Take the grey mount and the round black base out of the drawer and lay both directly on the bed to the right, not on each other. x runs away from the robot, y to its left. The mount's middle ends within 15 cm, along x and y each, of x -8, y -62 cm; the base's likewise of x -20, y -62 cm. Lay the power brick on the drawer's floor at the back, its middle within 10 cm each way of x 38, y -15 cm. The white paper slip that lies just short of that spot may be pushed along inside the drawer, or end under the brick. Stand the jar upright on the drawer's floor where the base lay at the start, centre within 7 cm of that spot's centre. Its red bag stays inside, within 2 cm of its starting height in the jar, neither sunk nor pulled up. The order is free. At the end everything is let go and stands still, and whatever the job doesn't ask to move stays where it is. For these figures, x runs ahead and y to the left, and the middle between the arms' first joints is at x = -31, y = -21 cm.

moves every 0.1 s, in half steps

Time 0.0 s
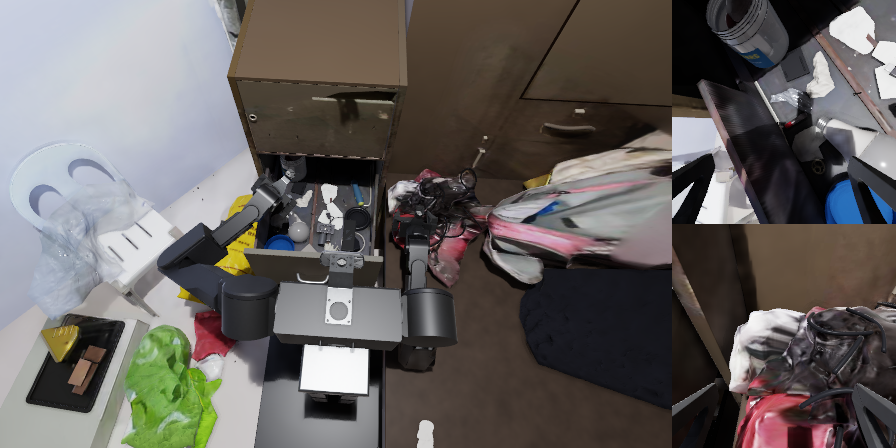C562 R568788411508534594600498492099e570801294 L451776420505581558576534445099e383752351

R500490496490494499500
R502480494482488497500 L498504498
R507446491478480494500 L498504498
R511426491471476492500
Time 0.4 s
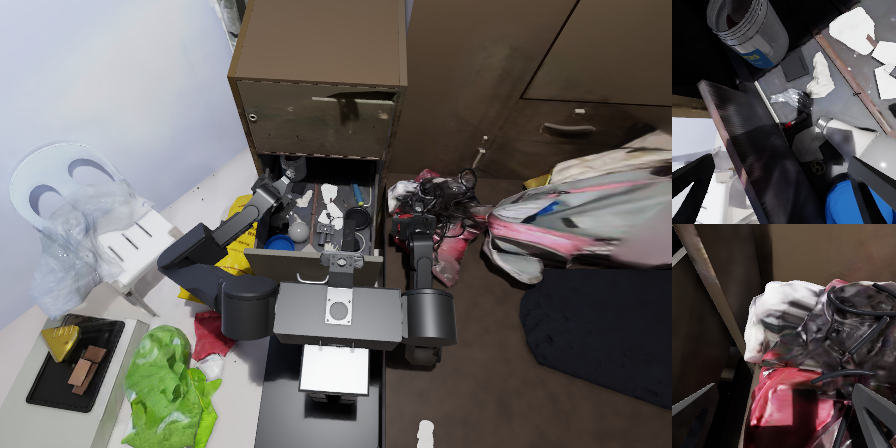C562 R565789407496555584600499505099e577799298 L451776420505581558576534445099e383752351

R512414493471476490500
R503422490467476490500
R498434494473480490500
R490446497477484490500e650398578
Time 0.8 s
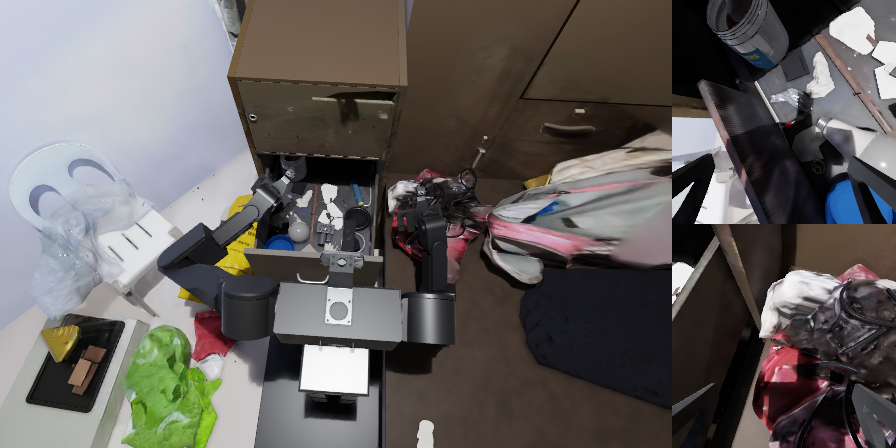C562 R563778405484574565598503520099e591790314 L451776420505581558576534445099e383752351

R480462495476484494500e694346577
R499470488476482474500
R480470493479486483500
R451478489475484490500
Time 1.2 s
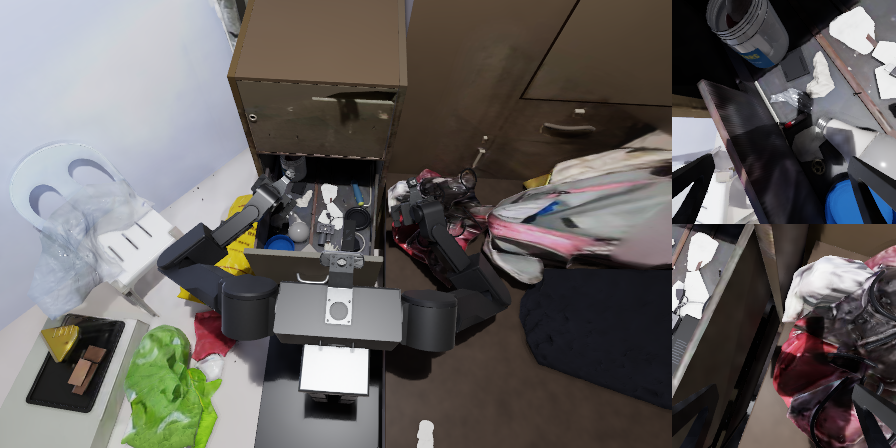C562 R557774403483587547596503529099e618762332 L451776420505581558576534445099e383752351

R459484493477490486500e537352604
R462484497479492483500
R445492494475492482494
R429496495471494484494e450378620
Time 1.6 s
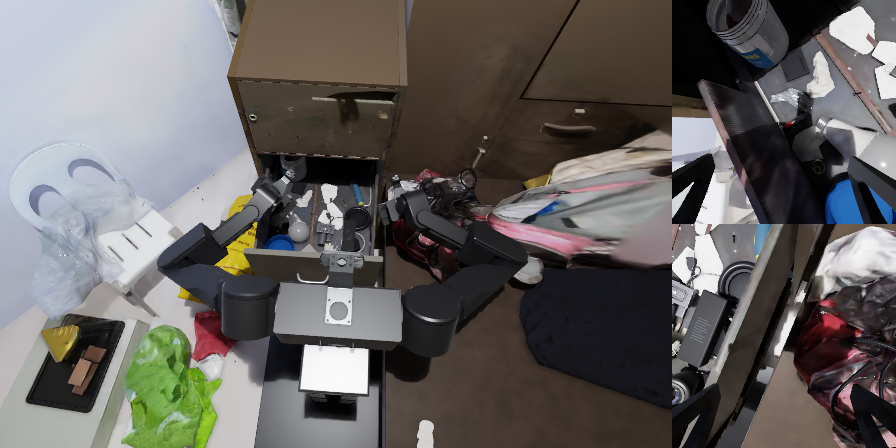C562 R547773399489596527594502533095e618736353 L451776420505581558576534445099e383752351

R398492503467490482493
R386496506460492479500
R374500511458494477495
R373502515458498477500
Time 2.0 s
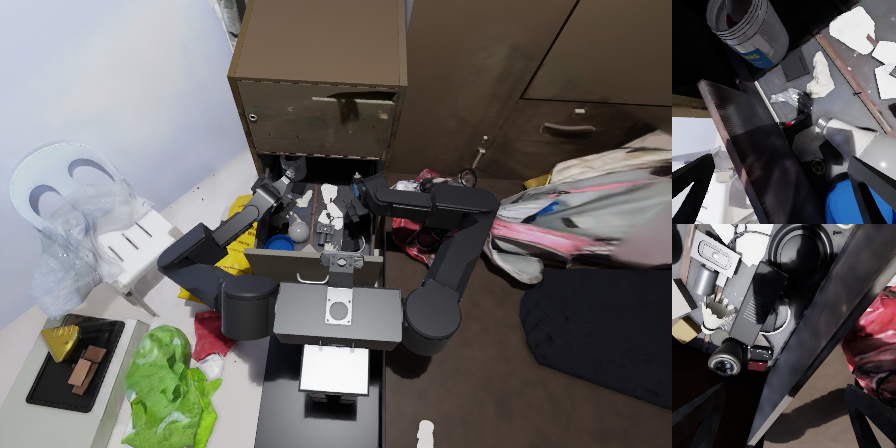C562 R522773396500600494592502539087e593717378 L451776420505581558576534445099e383752351

R384530530469514484500
R393556541481528489500
R417594542490540497500e391556525
R428620537498546500500e410580510
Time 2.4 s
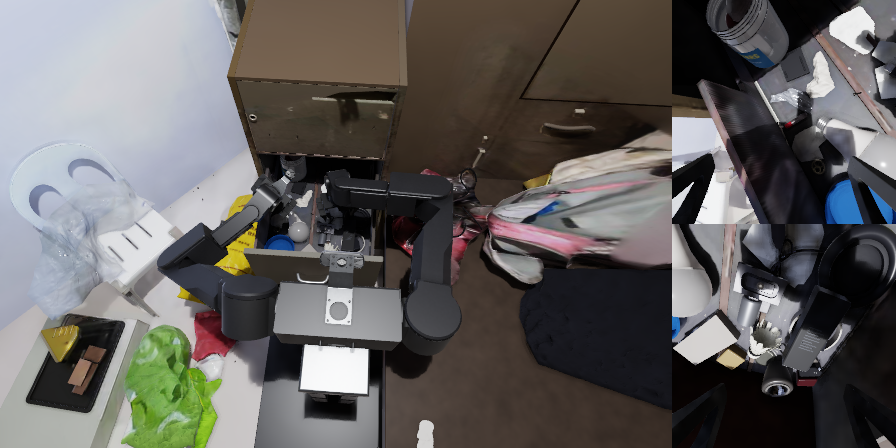C562 R501785402502599483598502521087e567719387 L451776420505581558576534445099e383752351

R450610537504544500500
R452598531502540504500
R462566527502532504500
R469546520502524504500
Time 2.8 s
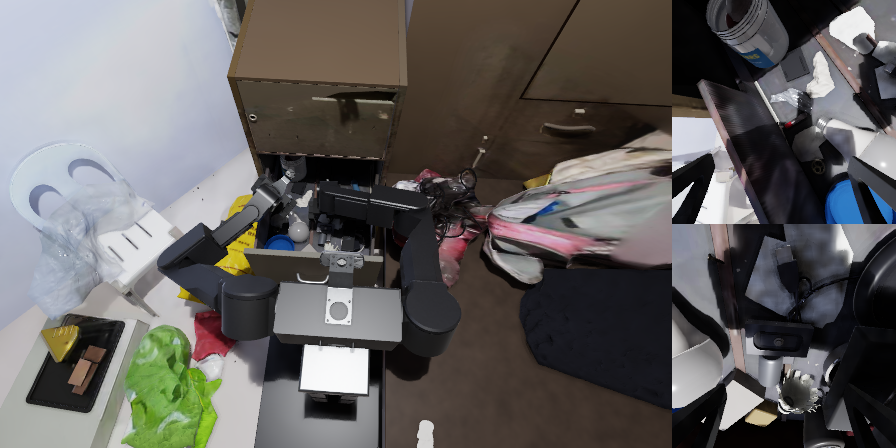C562 R493803407497599486600503498087e556735386 L451776420505581558576534445099e383752351

R485520515502512502500
R494506506498506502500e492498501
R498498506e496488504
R503496508
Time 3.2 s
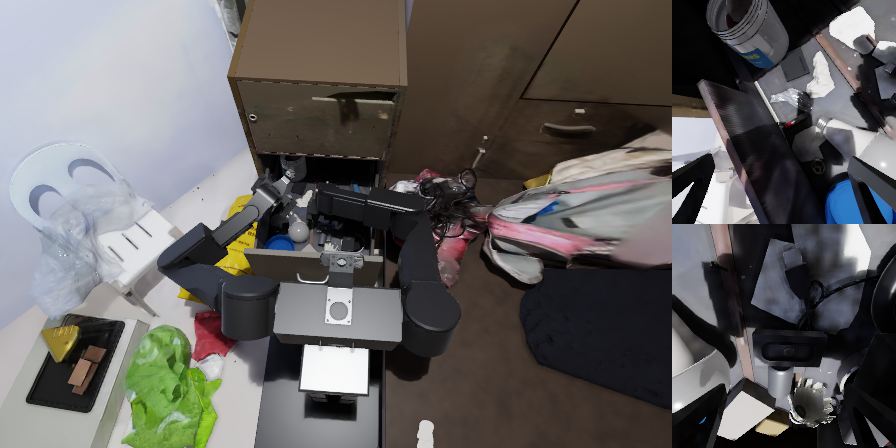C562 R491806407494599485600505494087e555738386 L451776420505581558576534445099e383752351

R505494512
R503492512
R505492512
R505492512
R503494510
R505494510
R503494510
R503494510
R505494510
R504510506508506495500
R504524500514510493500
R495544488512506497495
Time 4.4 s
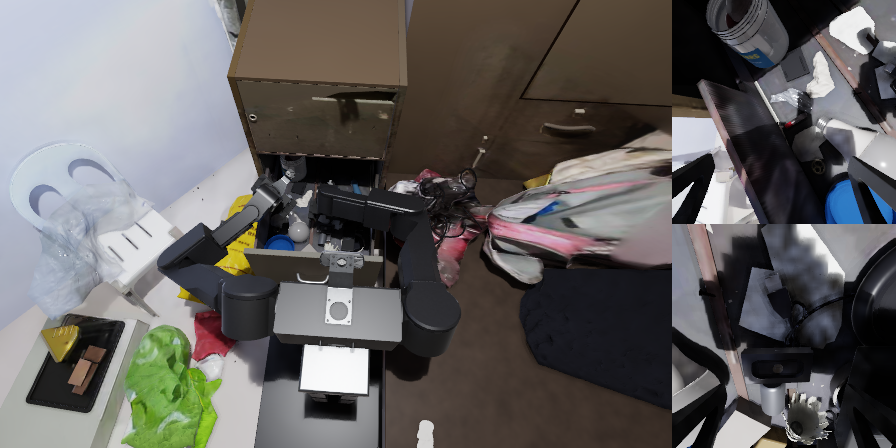C562 R493809409498600494599501488086e554739385 L451776420505581558576534445099e383752351

R484558475504502500495
R483552479
R487540493
R498522504500504502460
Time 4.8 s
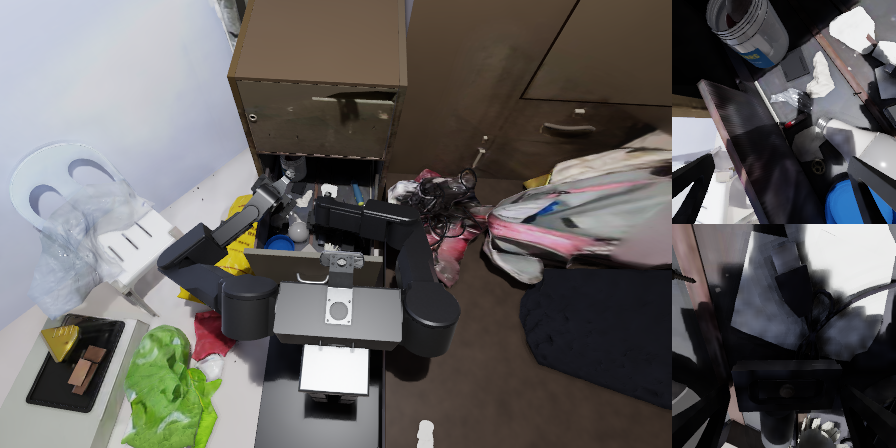C562 R491819405498600495599501490074e553747382 L451776420505581558576534445099e383752351

R502510504500504500460
R502500506500502500460
R502500506500502500460
R502500506500502500460
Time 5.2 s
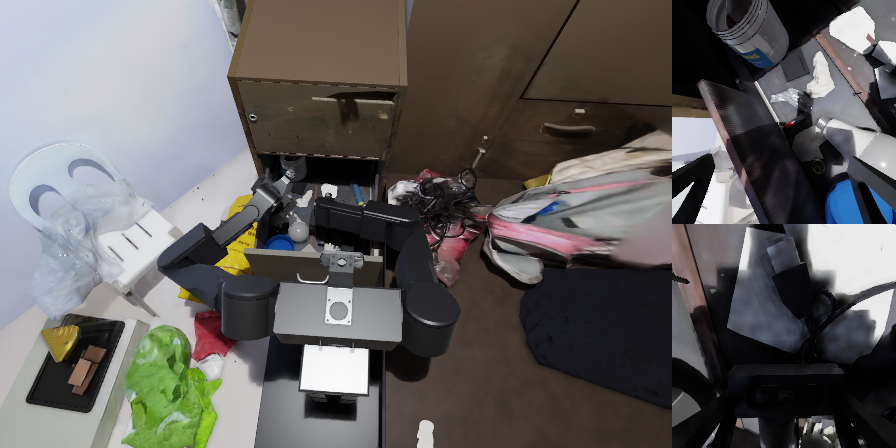C562 R491819405498600495599502490066e553748382 L451776420505581558576534445099e383752351

R502500506500502500460
R501470512
R497442516
R494418526
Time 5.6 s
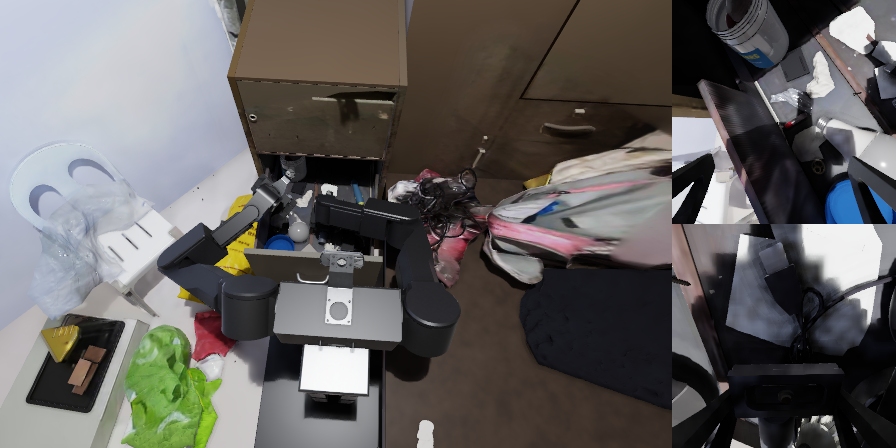C562 R492814406499600493599501487066e553745383 L451776420505581558576534445099e383752351

R488408527506498502490
R489444513
R488476503
R492492497
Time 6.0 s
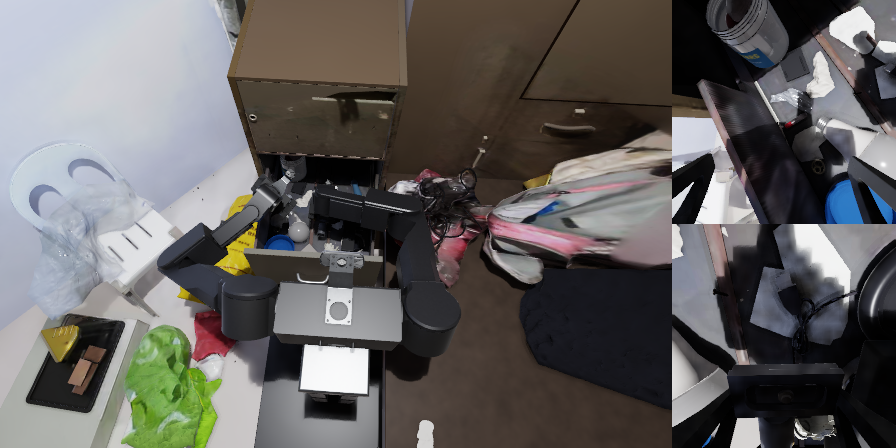C562 R491806410498600496599501487066e553739385 L451776420505581558576534445099e383752351

R492492497
R492492497
R492492497
R492494497
R492494497
R492494497
R494494496
R494494496
R494496498
R494496498
R494496498
R494496498
R494496498
R494496498
R496496500
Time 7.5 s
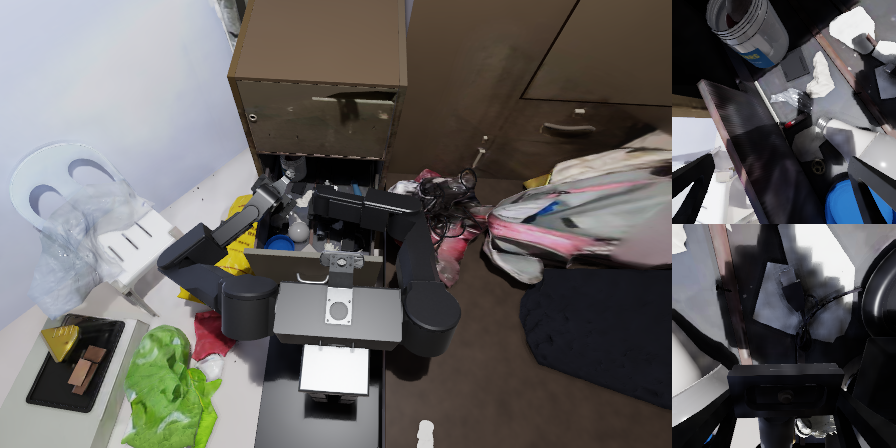C562 R490806409498600495599501488066e553738385 L451776420505581558576534445099e383752351

hold
hold
hold
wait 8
R510484493500496500490
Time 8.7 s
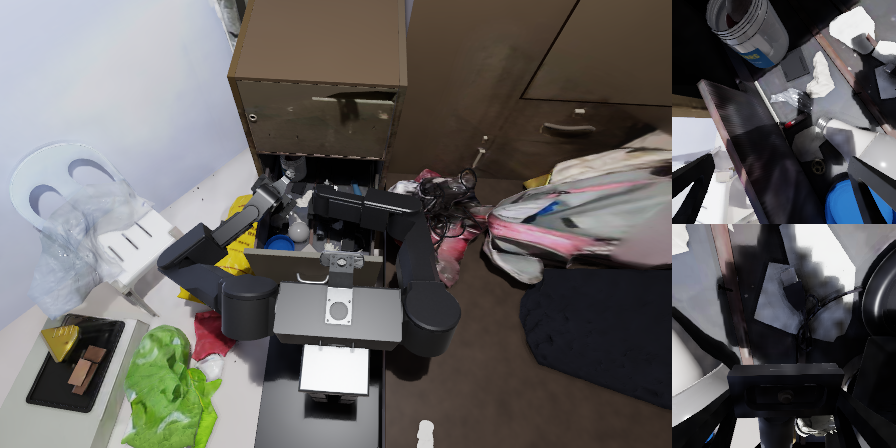C562 R490805409498600495599502489066e553737386 L451776420505581558576534445099e383752351

R521468487500490500490
R543438477502478500490
R572424473502474498490
R586406468504470498490
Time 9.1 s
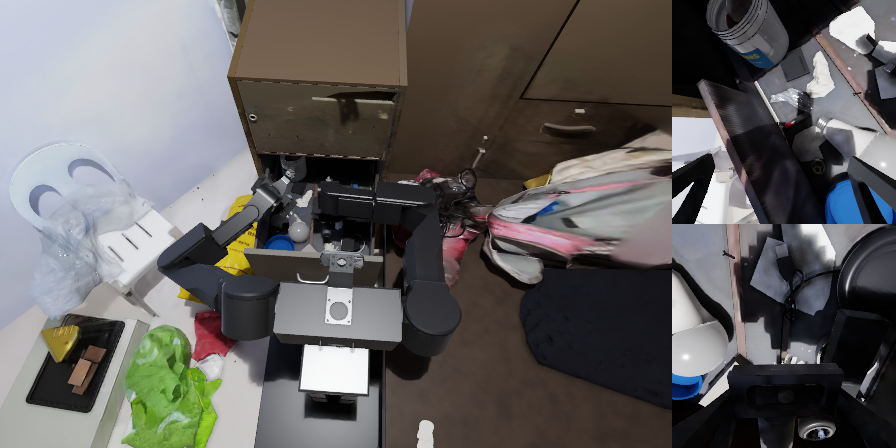C562 R496791403498600494600502504066e562726387 L451776420505581558576534445099e383752351

R581396458502466498490
R589402450502464498490
R601412449502468498490
R623440446498476496490
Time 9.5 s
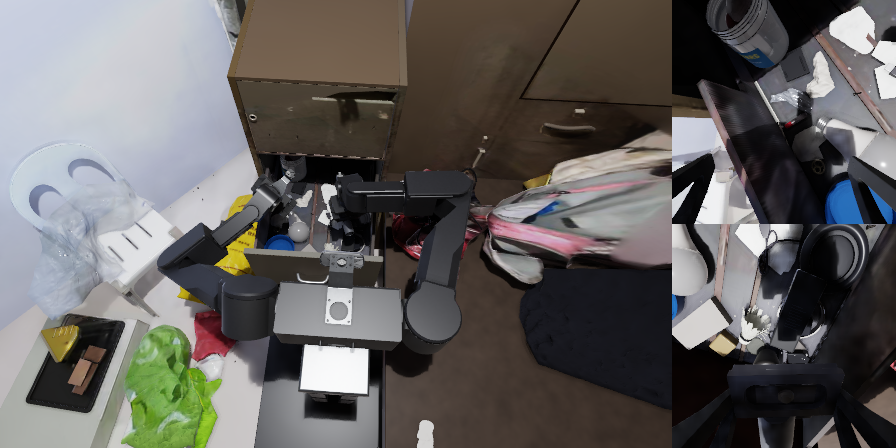C562 R510773395499600493597502525066e578709385 L451776420505581558576534445099e383752351

R631460447500482496490e620420442
R639484444496490494490e620436430
R645492452499494490490
R642510442495498492490
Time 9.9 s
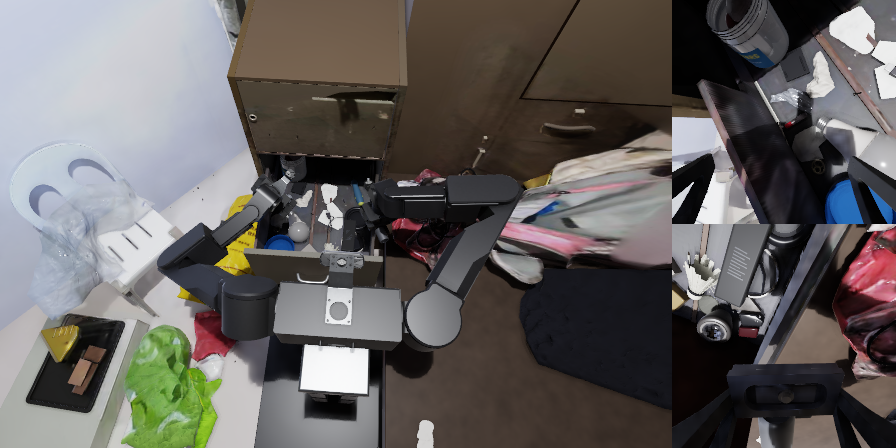C562 R535767386503600492593500536066e600696373 L451776420505581558576534445099e383752351

R640518434493498492490
R621534424493496492490
R608550412493498492490e575498419
R583572394490496495490e556520438
